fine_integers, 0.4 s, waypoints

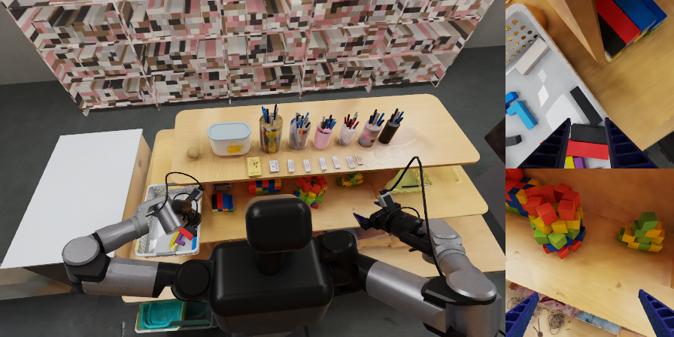R 240 -419 204, 75 30 -59, 37 -93 0, 103. L 332 268 109, 43 -15 -89, -60 -79 -15, 38. Camera -180 44 1151, 57 -4 -82, -10 -100 -2
24001,-41895,20384,-26134,-4984,-13189,10340,33201,26848,10939,28745,-10267,7384,3830

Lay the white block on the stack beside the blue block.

24001,-41895,20384,-26134,-4984,-13189,10340,45127,33603,6744,24717,-14730,8821,3940
